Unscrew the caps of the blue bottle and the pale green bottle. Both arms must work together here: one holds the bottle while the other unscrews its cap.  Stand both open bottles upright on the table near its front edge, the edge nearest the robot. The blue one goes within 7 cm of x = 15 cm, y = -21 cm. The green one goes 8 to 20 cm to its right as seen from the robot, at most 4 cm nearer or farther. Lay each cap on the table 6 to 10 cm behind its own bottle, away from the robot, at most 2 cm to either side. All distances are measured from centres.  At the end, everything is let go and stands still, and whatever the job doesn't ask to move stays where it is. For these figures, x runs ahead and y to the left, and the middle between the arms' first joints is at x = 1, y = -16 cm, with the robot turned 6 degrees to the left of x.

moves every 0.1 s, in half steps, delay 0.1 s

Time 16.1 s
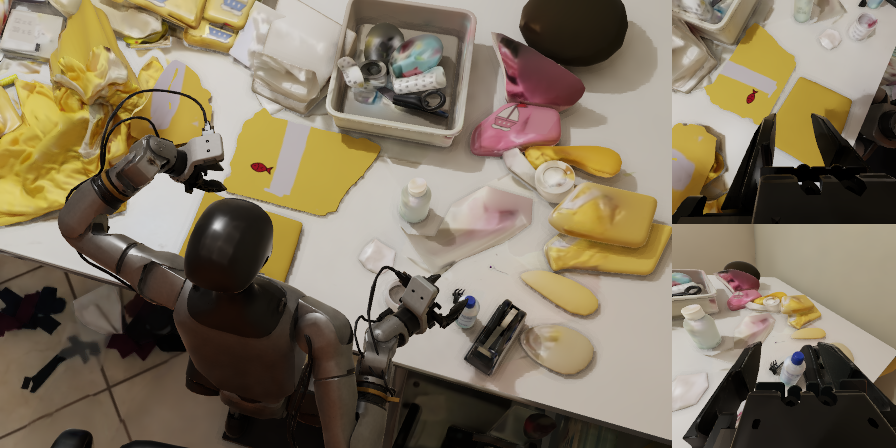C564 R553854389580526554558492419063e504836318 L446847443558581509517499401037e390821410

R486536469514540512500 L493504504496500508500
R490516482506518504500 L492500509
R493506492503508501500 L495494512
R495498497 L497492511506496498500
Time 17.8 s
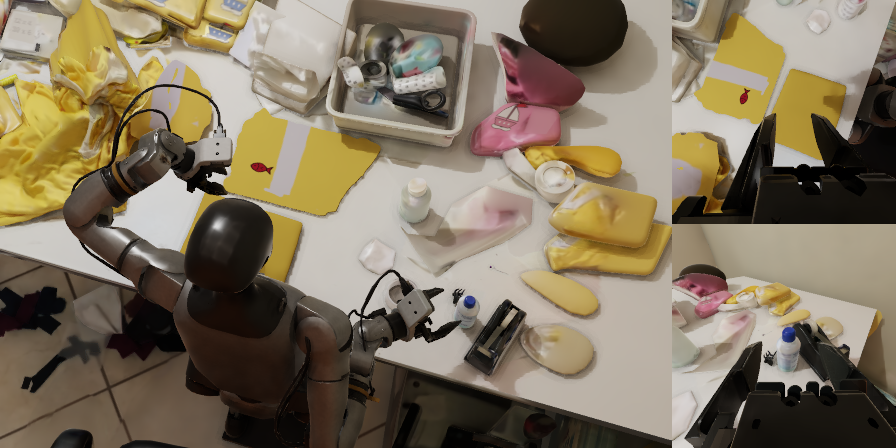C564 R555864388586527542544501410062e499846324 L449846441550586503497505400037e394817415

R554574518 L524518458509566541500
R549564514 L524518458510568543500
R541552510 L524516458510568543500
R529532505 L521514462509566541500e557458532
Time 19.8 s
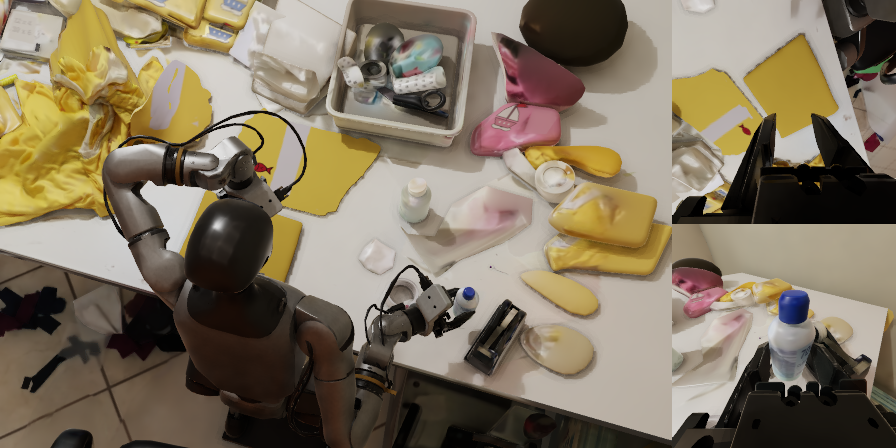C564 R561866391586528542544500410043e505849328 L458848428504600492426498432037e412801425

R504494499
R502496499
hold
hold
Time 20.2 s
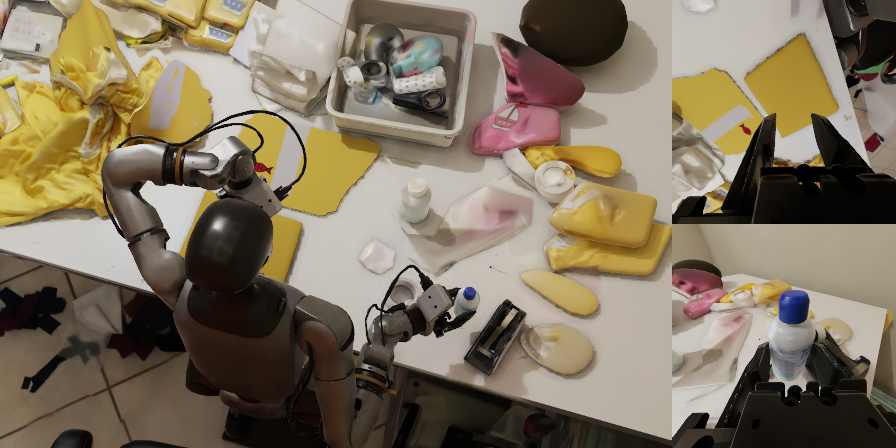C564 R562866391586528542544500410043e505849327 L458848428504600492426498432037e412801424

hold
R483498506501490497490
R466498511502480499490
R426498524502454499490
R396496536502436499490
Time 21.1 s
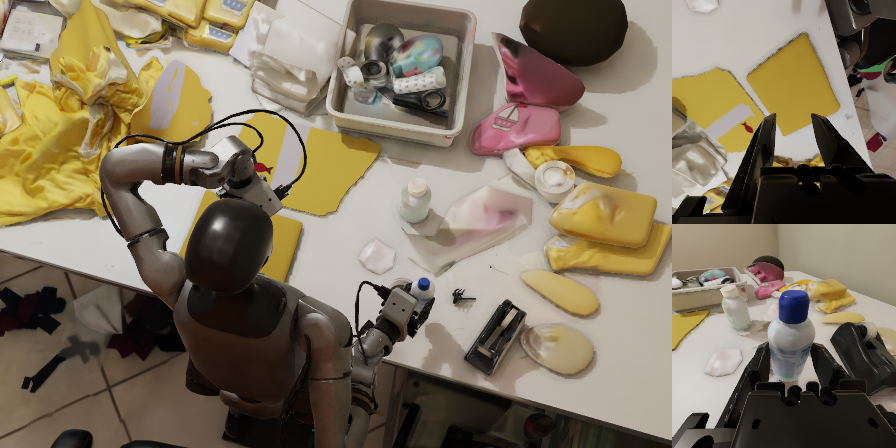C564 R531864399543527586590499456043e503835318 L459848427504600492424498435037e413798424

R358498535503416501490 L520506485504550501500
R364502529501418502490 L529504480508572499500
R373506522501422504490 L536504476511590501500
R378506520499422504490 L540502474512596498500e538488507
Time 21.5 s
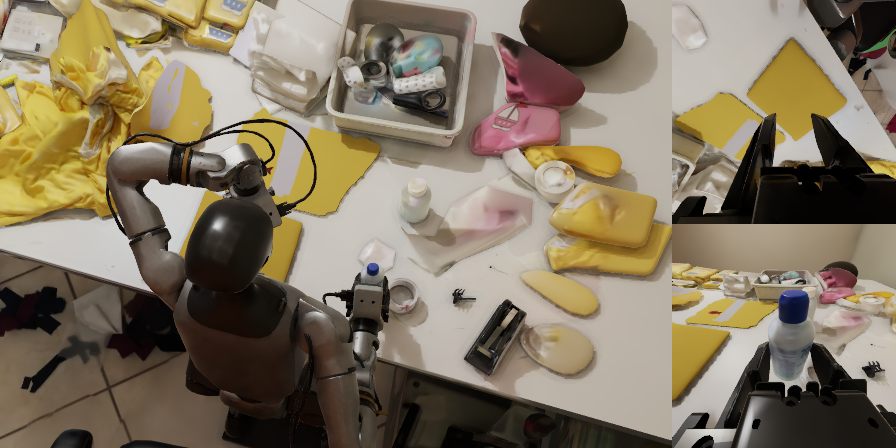C564 R511864405502527596600498499043e508832318 L462850424501600492407498465037e417798425

R385508516499426504490 L541504472512600498500e544486505
R387512513497426503490 L539506471510600499500
R394530511495440504490 L540512468508596499500
R402546509495452504490 L540514468508592499500
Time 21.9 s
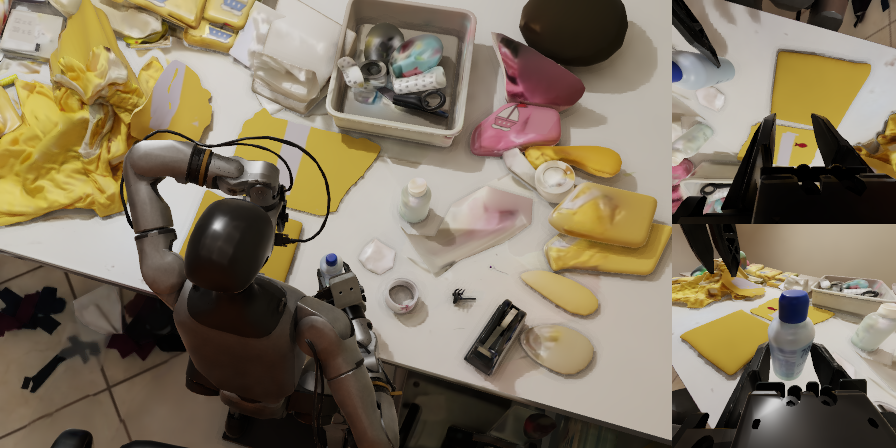C564 R492864409460525588591497542043e516837324 L469851418498600497403499523037e425799427

R421562502493474504490 L539518464506586498500
R434570498493486504490 L538522462503580497500e560496497
R455562496493494504490 L536524463501574497500e558494492
R467548496497494503490 L533526464502568499500
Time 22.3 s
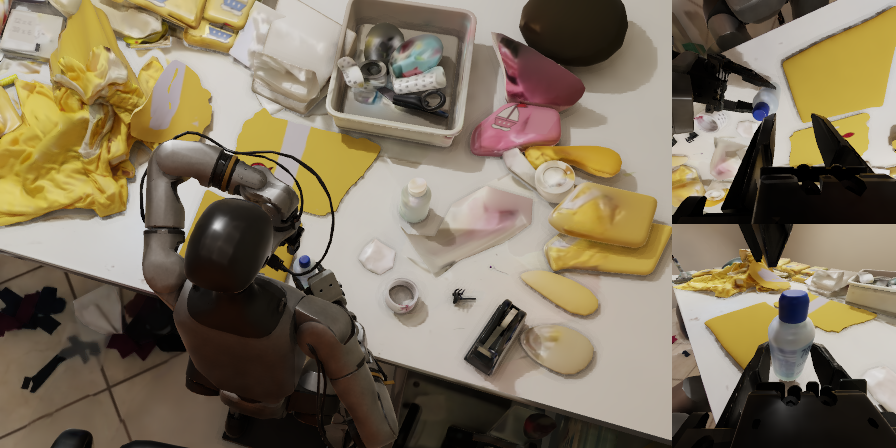C564 R482875410451527583586499551043e516845329 L477855411499600500426500567037e435801428

R480528496 L523522474501552502500
R484516497 L517514482502536499500
R487506498 L508504493502518499500
R487500498 L503500497500508500500
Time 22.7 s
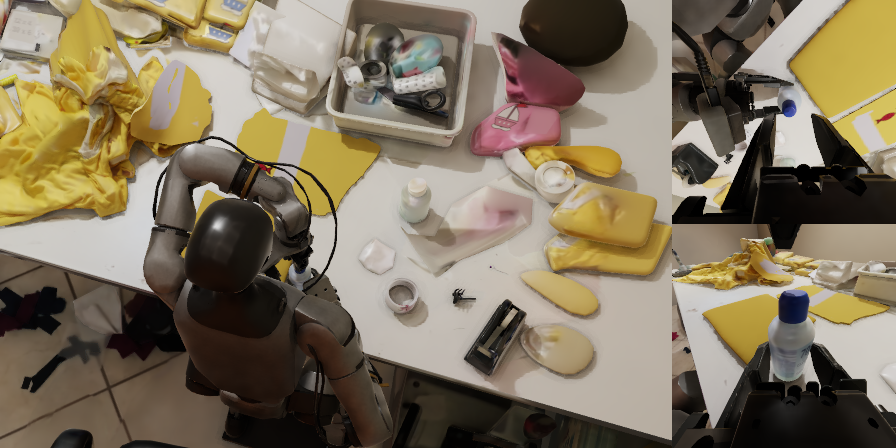C564 R481879410451528582586499552043e514847330 L480858407499600500445499583037e442802427

R489500497
R489500497
R489500497
R489500499
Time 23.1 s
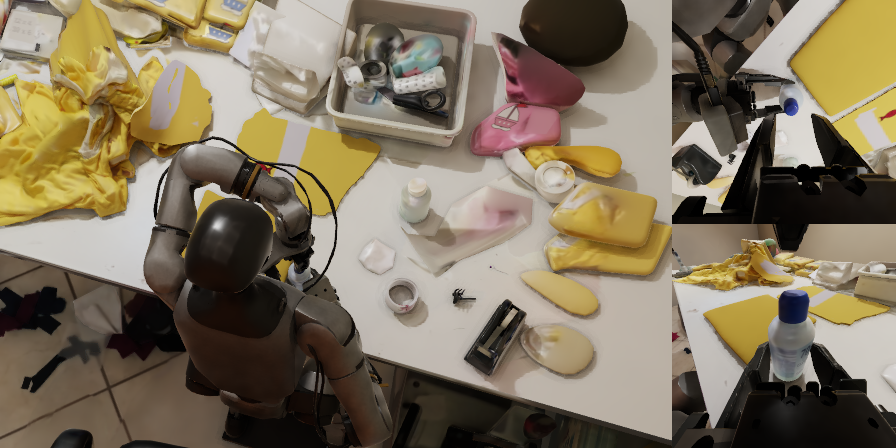C564 R480879410450527582585499552043e514847330 L480858407499600500445500584037e442802427

R494500500
hold
hold
hold
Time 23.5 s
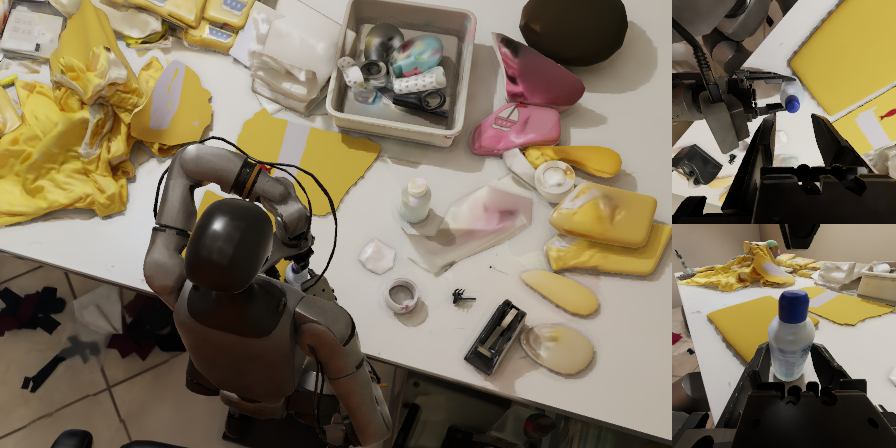C564 R479879410449527582585500553043e514847330 L480858407499600500446499584037e442802427

hold
L500508500
L501518502
L502532508
L504542513
L506542513
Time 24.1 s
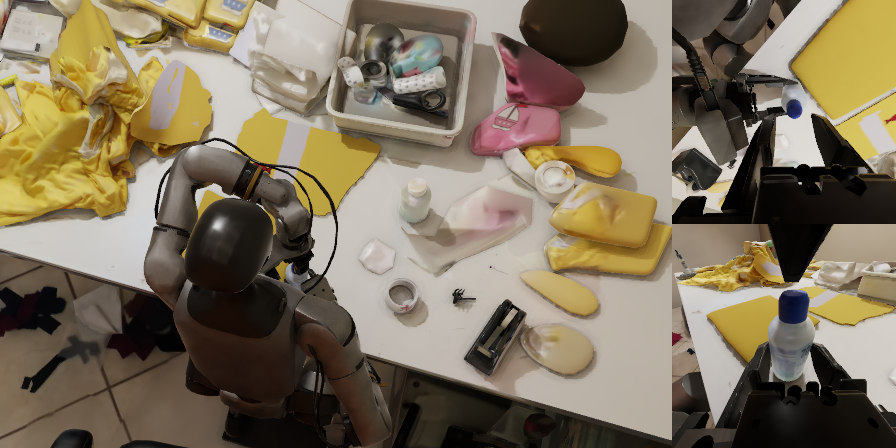C564 R479879410449527582585500553043e514847330 L480863407498600498446500584037e443804427

L506538511
L502528508
L502520506
L501510504504500499472
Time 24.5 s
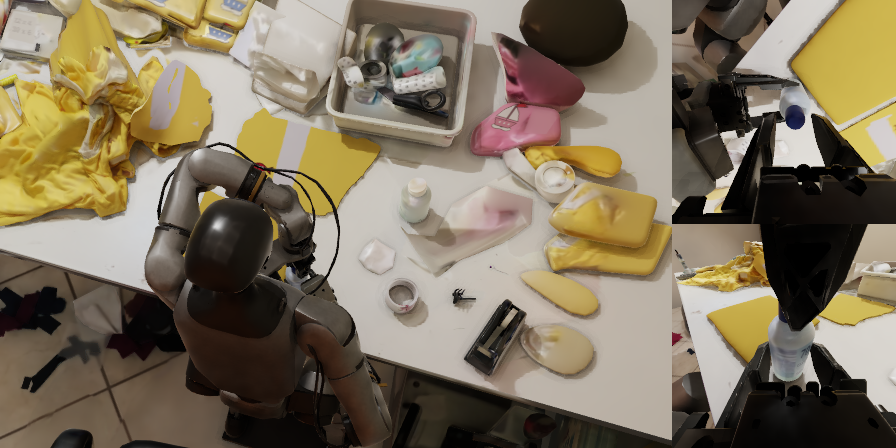C564 R479879410449527582585500553043e514847330 L480868408498600499446500584037e444808428

L501506502502500499472
L501504502502500499484
L501504502501502497488
L501504502501484497488
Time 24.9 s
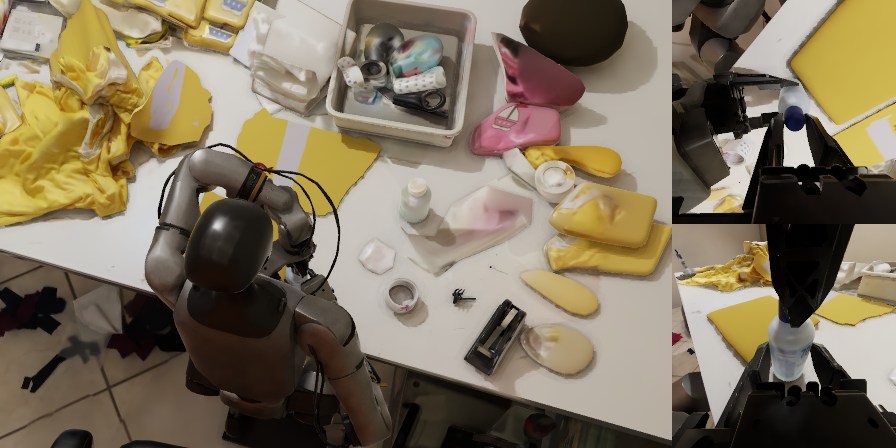C564 R479879410449527582585500553043e514847330 L480868408498600500446500584022e444808428

L501502502502466499488
L501502502500430500490
L501502502500402500490
L501502502500384500490
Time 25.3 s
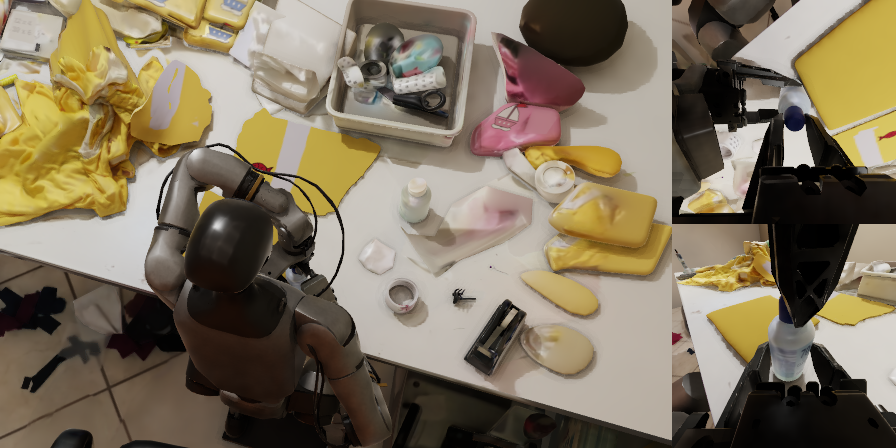C564 R479879410449527582585500553043e514847330 L481868408499600500422499563022e443808428

L501500502500380500490
L501500502500378500490
L501500502500378500490
L501498502499386498490
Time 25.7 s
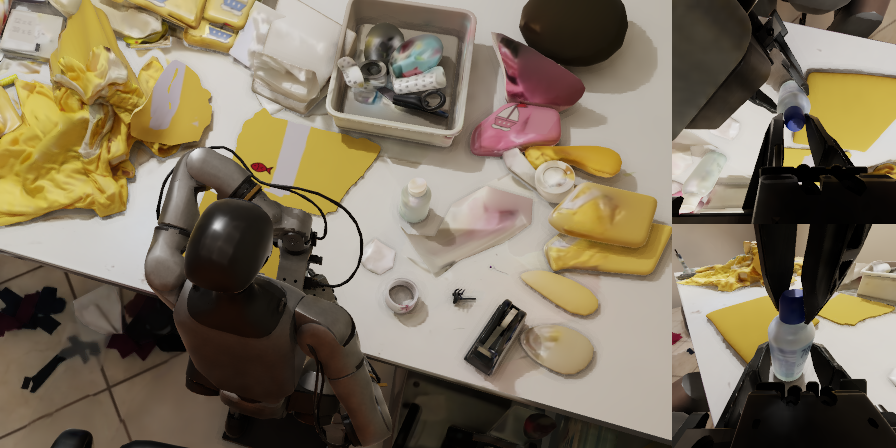C564 R479879410449527582585500553043e514847330 L480868408497600500400497496022e444808428

L501494502501394497490
L501480502501424497490
L501464502502452499490
L503458501499478498490
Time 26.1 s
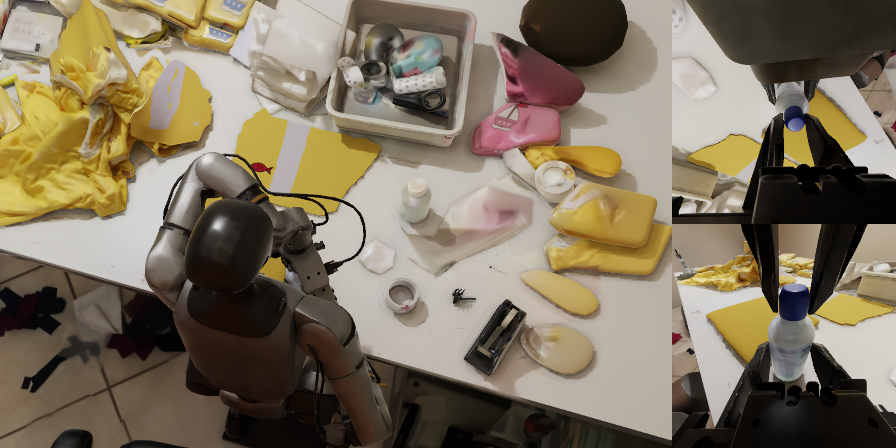C564 R479879410449527582585500553043e514847330 L480866408498600500414498449022e447810427

L503458501499492498490
L502474499
L502486499
L502496499
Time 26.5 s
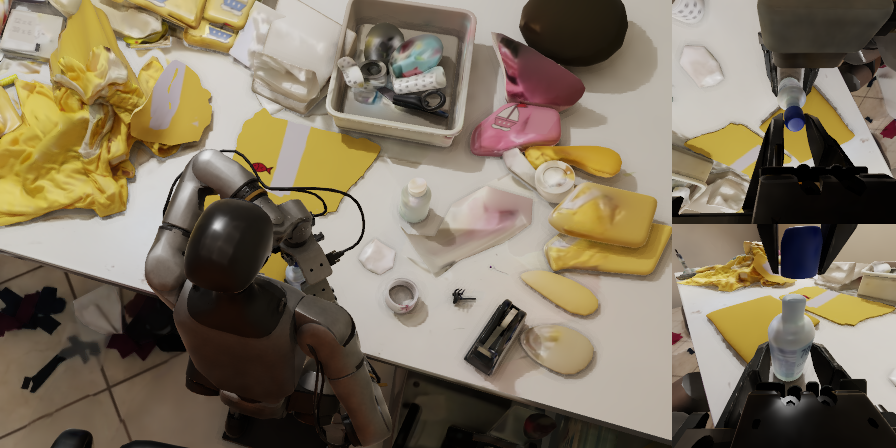C564 R479879410449527582585500553043e514847330 L481861409498600500416499446022e447807427

L502496499
L502496499
hold
hold
hold
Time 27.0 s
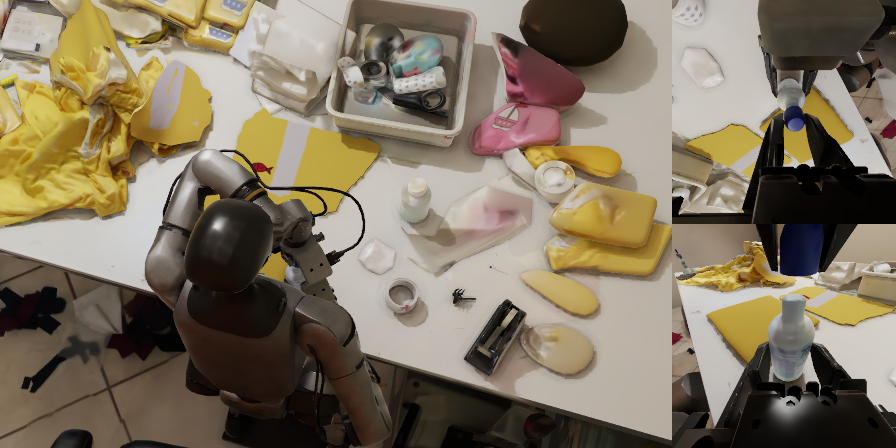C564 R479879410449527582585500553043e514847330 L481861408498600500416498446022e447807427

hold
hold
R500500500500500500524 L507500515
R500498500500500500524 L514500529
R500500500500500500517 L526510561
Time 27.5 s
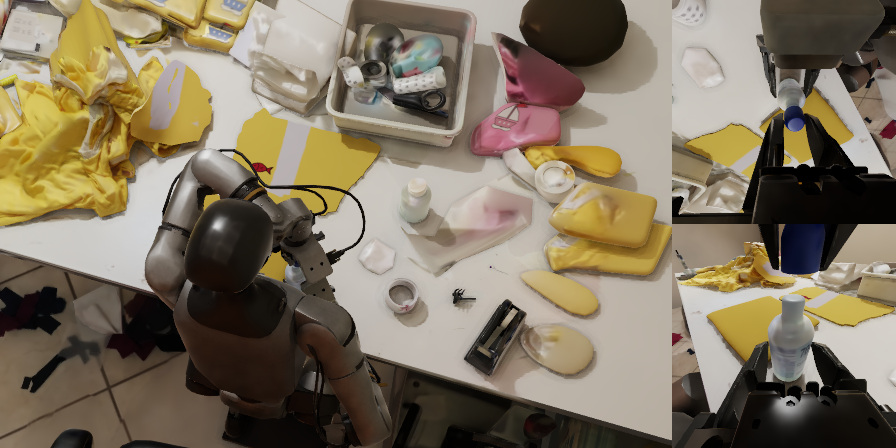C564 R479878410449526582585500553063e514847330 L481860410498600499416498446022e446807427

L535518583
R507498489 L535544588
R513494481 L530566581
R529486465 L520592555
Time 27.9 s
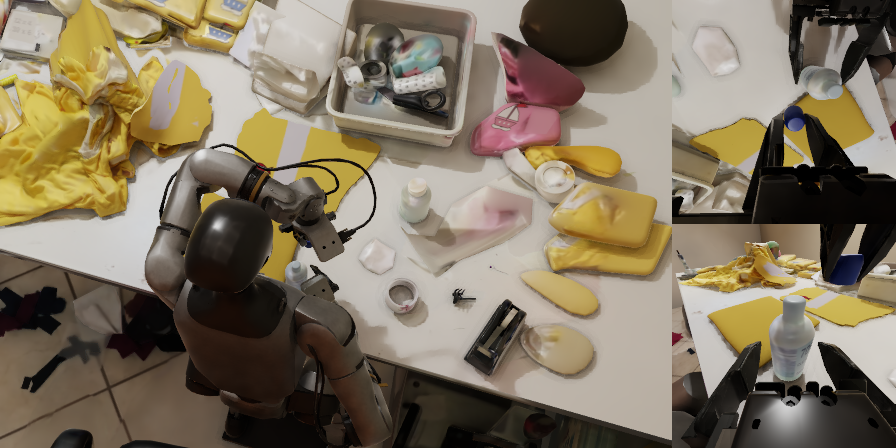C564 R480878408449527581585500553065e515845329 L487867422498600497416497446022e446810428

R543476457501504502500 L512604536
R572470462500508500500 L506600519
R591464477502510499500 L502590514506500500490
R619464497502516499500 L503564510506502500490
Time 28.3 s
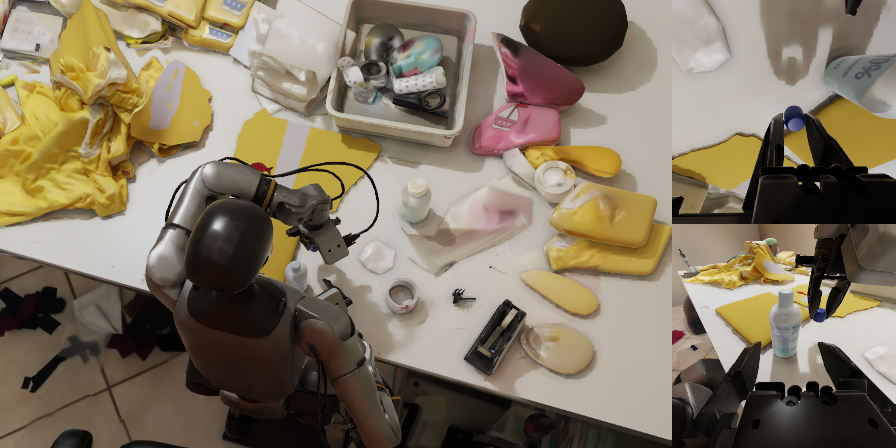C564 R489875401450529582585500552065e519837325 L488884425498600497416497446022e448820428

R637468508500520500500 L501546510
R645474527499522498505 L502526508
R643476540501524497505 L501518504
R632484564502524499508 L501508502502502499518
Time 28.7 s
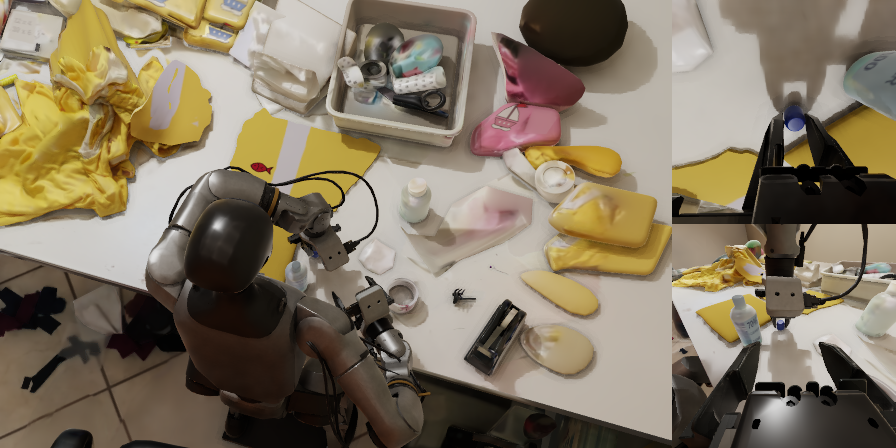C564 R511870404458529586590501544069e525831328 L488890426498600499416498445022e449825427

R624490580502524499505 L501504502502502499518
R617498595500522500508 L501502502502502499513
R614502598500522500506
R606506594498522501505 L501492502
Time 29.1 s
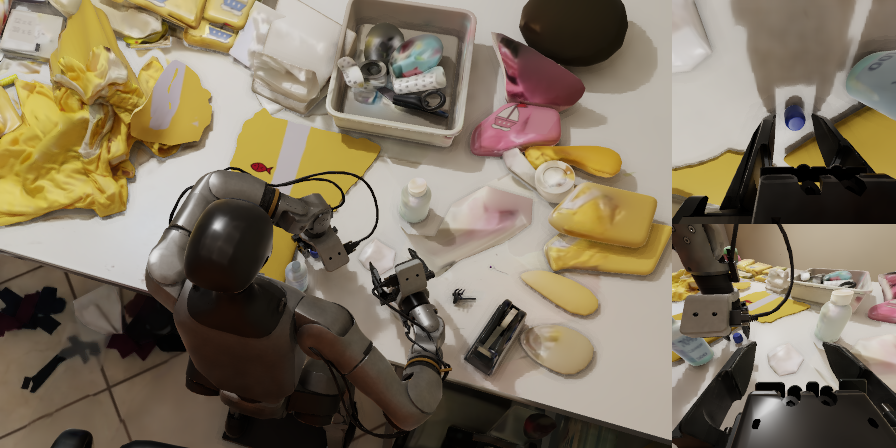C564 R529868420467526591594499535079e531836338 L488890426498600499416498446038e449825427

R602512587496522501500 L500484500
R582510564496518501500 L500454500
R565508544496516501500 L501432497
R542504518498510501500 L501402496
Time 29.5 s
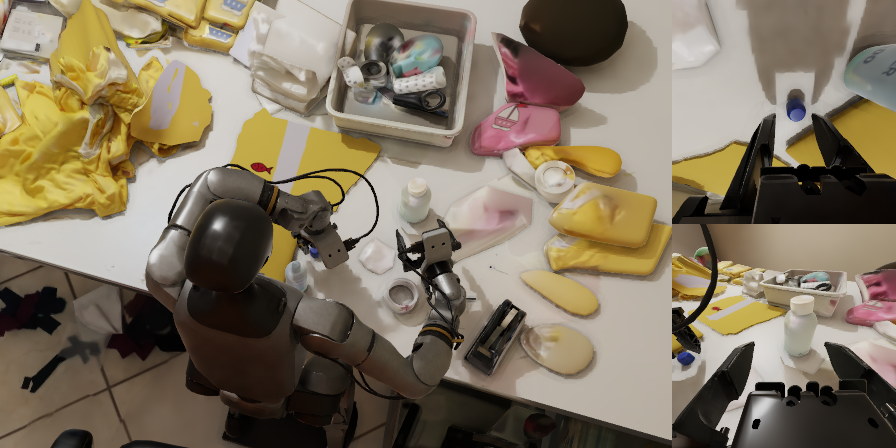C564 R541870433474527593596501527080e534841350 L489884428499600502416500446038e448820427

R526496510500508500500 L499388490
R518492503 L496380480496512499509
R514486506 L490380470494524500509
R514486506 L485392459494540502507
